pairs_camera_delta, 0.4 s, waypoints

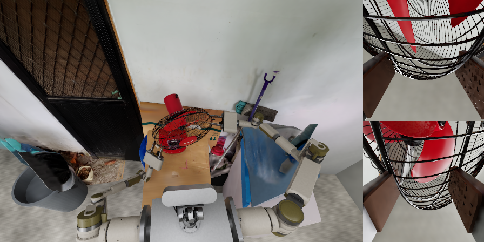R 206 -8 1121, -99 -12 0, -12 92 -36, 48. L -162 170 1141, 32 -90 -30, -84 -42 35, 61. Camera 1324, -2 -64 -77

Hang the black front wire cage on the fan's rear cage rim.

R: position x=-2 y=-1 z=+4 rotation rx=-0.5 ry=-0.1 rz=+0.0 grip=-5 | L: position x=+0 y=-1 z=+4 rotation rx=+0.0 ry=+0.3 rz=+0.1 grip=-5
